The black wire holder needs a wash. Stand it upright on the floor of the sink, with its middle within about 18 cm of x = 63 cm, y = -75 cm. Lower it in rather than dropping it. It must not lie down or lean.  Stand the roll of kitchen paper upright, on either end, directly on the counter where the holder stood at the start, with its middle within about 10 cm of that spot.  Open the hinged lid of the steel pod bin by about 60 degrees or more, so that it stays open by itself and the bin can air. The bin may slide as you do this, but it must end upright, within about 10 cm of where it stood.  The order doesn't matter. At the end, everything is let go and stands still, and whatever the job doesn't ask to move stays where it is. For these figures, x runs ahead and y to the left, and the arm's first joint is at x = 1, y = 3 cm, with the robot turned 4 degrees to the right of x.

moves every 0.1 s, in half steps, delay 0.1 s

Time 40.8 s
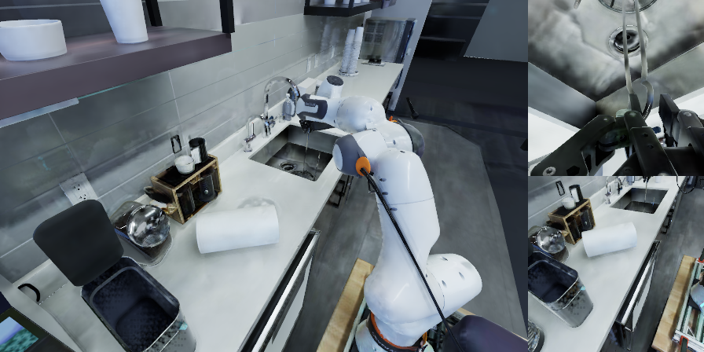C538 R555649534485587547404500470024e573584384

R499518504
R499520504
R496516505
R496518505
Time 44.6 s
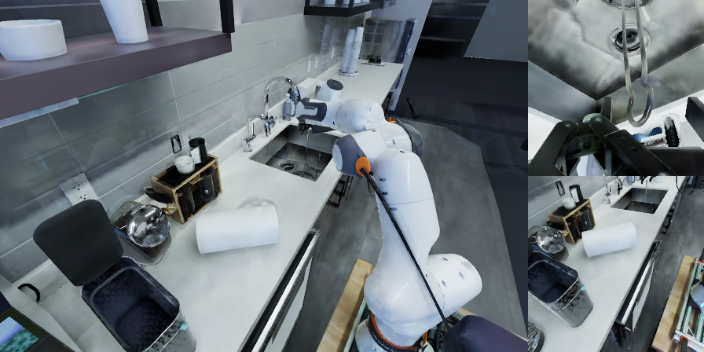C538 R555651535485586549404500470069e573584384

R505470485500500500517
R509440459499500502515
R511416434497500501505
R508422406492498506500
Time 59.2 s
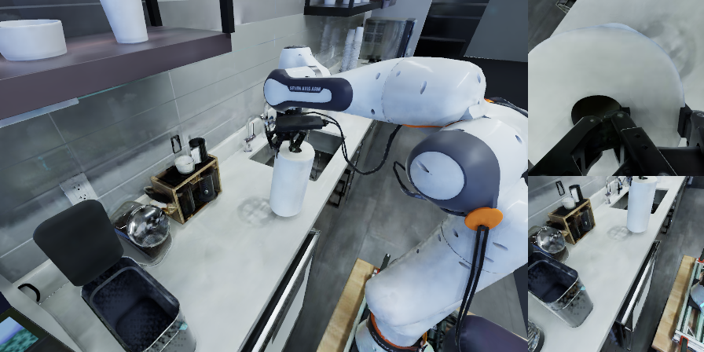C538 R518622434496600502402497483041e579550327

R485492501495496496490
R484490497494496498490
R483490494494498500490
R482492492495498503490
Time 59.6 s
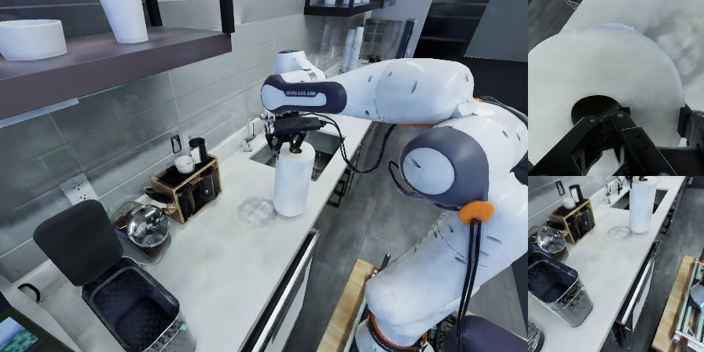C538 R519625436501600502401501483041e578551330

R480492491495498503490
R478490491494496504490
R478486491496496505490
R478484491496498505490
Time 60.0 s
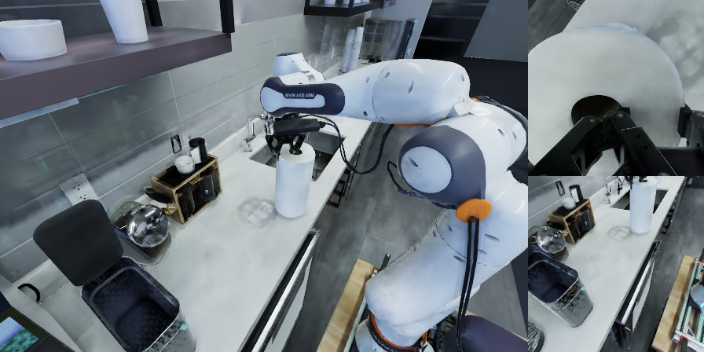C538 R519626436502600502401502483041e578551331

R478480491496498505490
R478480491496498505490
R478480491496496505490
R480482491496498505490
R484486491494498504490
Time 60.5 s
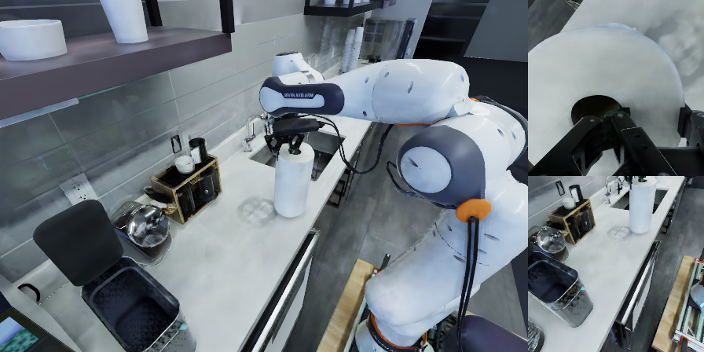C538 R518625436502600502402502483041e578551331

R488490492494498504490
R494496494
R496500499
hold
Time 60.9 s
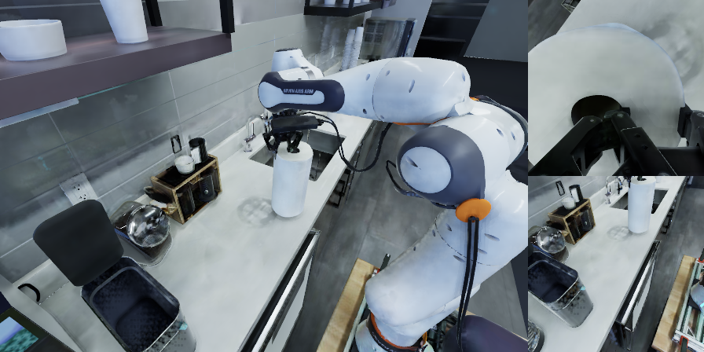C538 R516624435500600500402500483041e577551331

hold
hold
hold
hold
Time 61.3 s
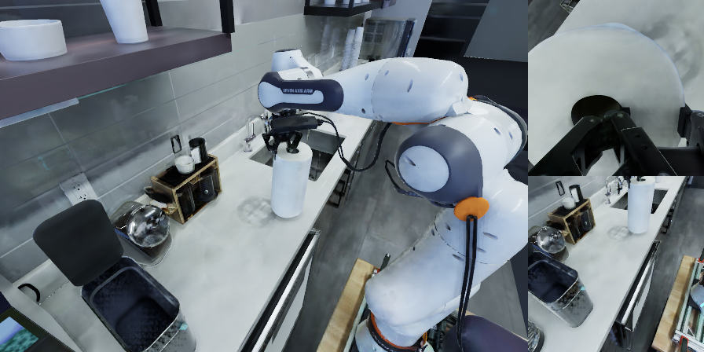C538 R516624435500600500402500482041e577551332

R503504499
R503512499
R501514498
R501520498
R501524498
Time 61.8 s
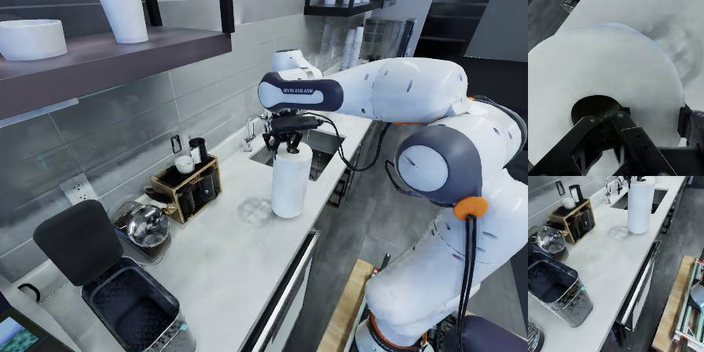C538 R516625435500600499402500482041e577551332

R501524496
R501526498
R501526498
R498524499
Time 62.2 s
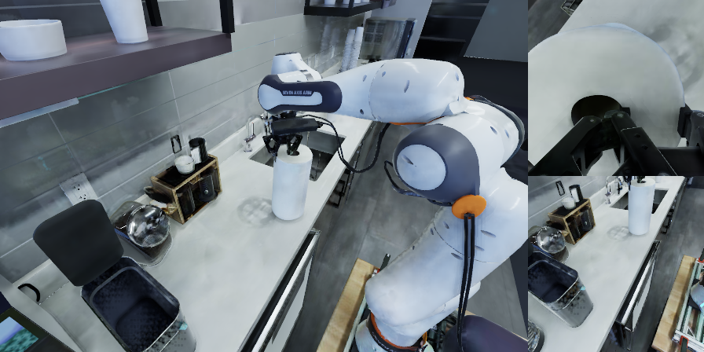C538 R517627435501600498402500482041e577551333

R497526501
R497526501
R497528501
R497534501
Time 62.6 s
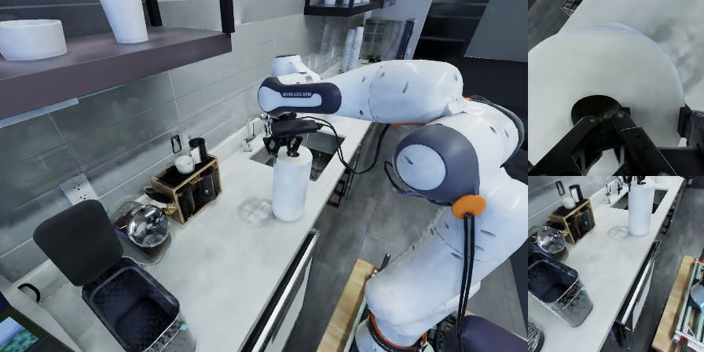C538 R517628435501600498402500482041e577551333

R500500500500500500490
hold
hold
hold
hold
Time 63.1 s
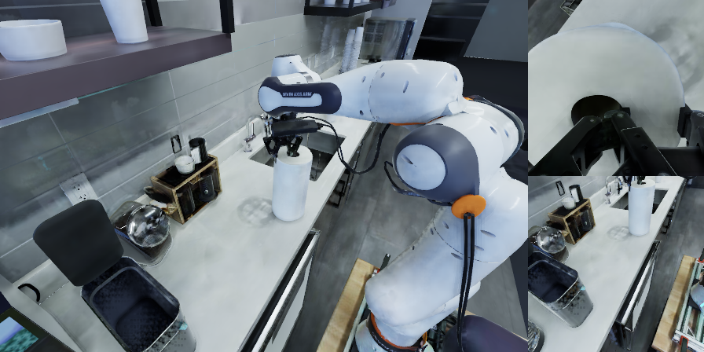C538 R517628435501600498402500482041e577551333

hold
R498502499500500500522
R498502499500500500522
R498502499500500500522
R500502500500500500516
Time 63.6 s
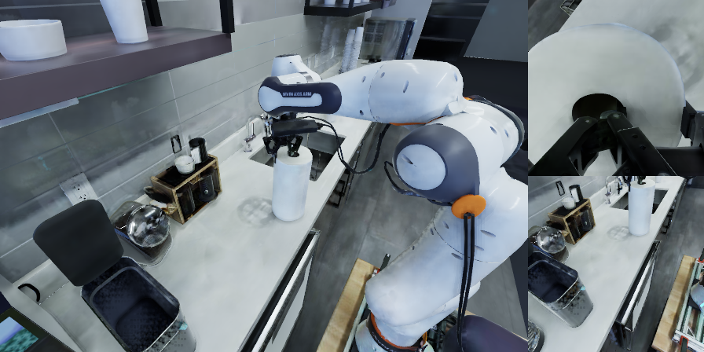C538 R516628435500600498402500481051e577551333

R500504500500500500506
R502504501
R501504498
R501504498
R501504498
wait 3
R501488498
R501476498503500503500
R500450500505500504500
R501426498506500506500
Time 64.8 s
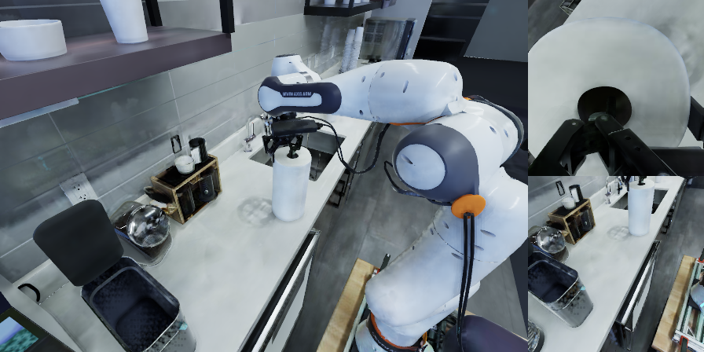C538 R516627435500600498402500481062e577551332

R506408494508500509500
R515400488510500509500
R543402472512500515500
R568406455513500519500
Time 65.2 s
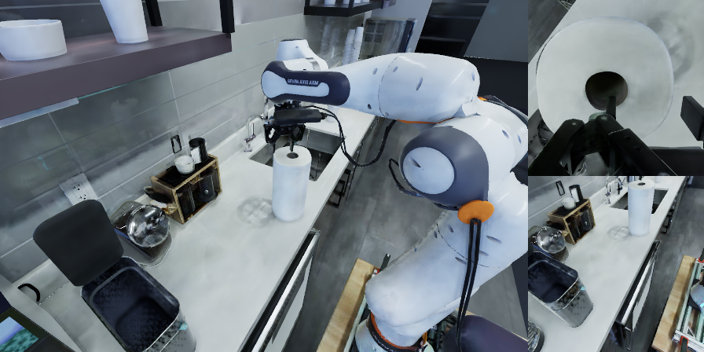C538 R517616435496600502402496481062e579550328

R578424450513500519500
R577444445511500516500
R555472455508500509500
R532492468505500504500
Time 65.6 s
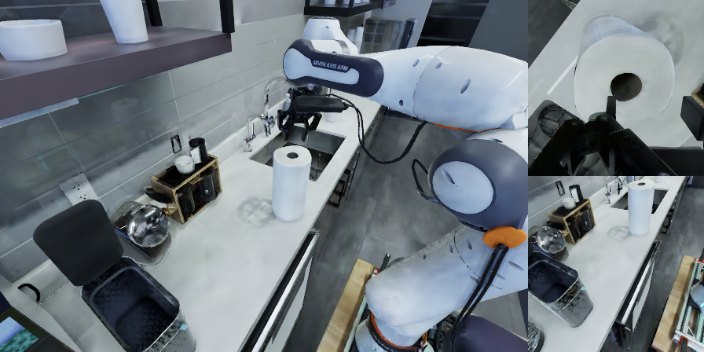C538 R526603430486599507403488481062e584549317

R515504482
R506508494
R504508499
R504504501
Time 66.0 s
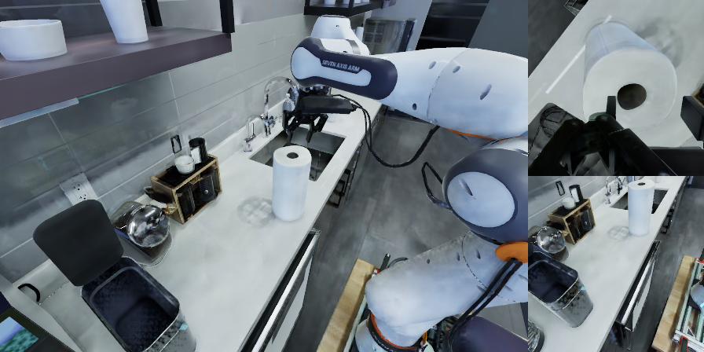C538 R529603427486599507403487481062e586550313

hold
R502496501
R500496500
hold
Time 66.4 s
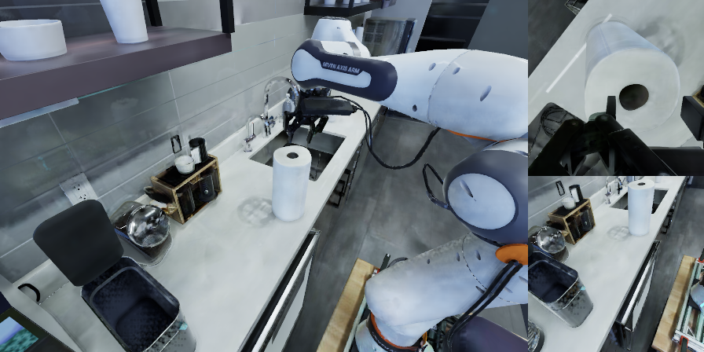C538 R529603427485599508403487481062e586550312

hold
hold
hold
hold
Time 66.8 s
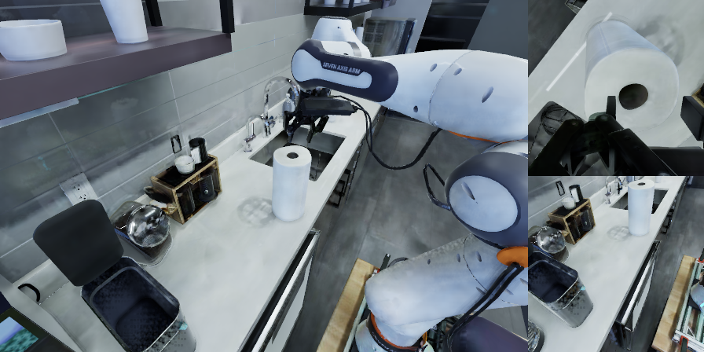C538 R529603427485599509403487481062e586550311

hold
hold
hold
hold
